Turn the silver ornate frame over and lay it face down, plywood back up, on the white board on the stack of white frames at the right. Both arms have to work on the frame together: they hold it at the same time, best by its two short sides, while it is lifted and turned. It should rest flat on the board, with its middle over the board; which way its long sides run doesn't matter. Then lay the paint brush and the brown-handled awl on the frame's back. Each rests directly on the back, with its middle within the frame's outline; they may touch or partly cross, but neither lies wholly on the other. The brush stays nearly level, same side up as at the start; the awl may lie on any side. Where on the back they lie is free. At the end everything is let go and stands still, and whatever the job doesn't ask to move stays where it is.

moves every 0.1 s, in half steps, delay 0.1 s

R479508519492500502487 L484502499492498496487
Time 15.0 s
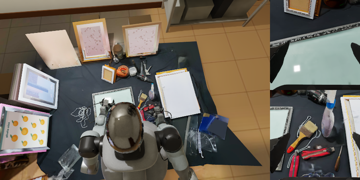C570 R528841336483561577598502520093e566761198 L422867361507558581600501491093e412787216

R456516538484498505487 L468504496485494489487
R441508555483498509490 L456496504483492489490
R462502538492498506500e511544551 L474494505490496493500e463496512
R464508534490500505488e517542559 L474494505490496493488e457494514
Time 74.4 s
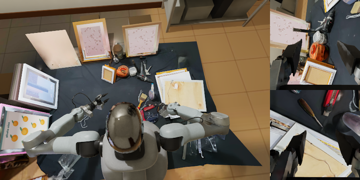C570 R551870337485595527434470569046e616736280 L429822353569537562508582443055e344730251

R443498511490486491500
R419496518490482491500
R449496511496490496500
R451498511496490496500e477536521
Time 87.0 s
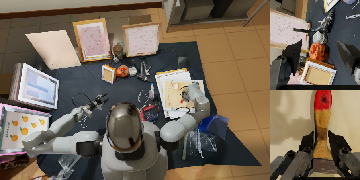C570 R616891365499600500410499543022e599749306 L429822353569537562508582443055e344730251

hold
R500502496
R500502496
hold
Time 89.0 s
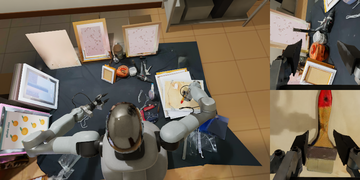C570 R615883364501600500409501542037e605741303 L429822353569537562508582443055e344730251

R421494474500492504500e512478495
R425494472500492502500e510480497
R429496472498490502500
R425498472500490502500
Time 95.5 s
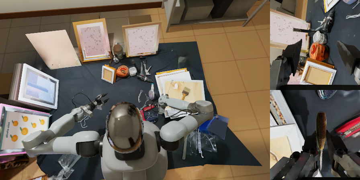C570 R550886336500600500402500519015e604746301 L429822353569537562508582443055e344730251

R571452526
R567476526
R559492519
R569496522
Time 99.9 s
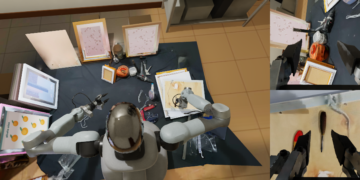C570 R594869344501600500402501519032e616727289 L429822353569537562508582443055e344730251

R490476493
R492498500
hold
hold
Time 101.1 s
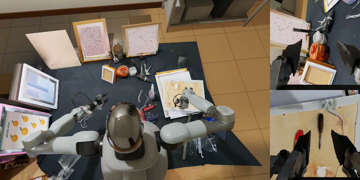C570 R593864342499600500402499519032e618722285 L429822353569537562508582443055e344730251

hold
hold
hold
hold
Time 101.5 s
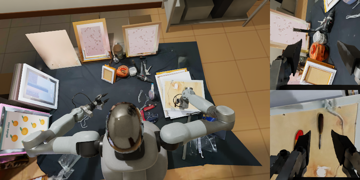C570 R593864342499600500402499519032e618722285 L429822353569537562508582443055e344730251

done
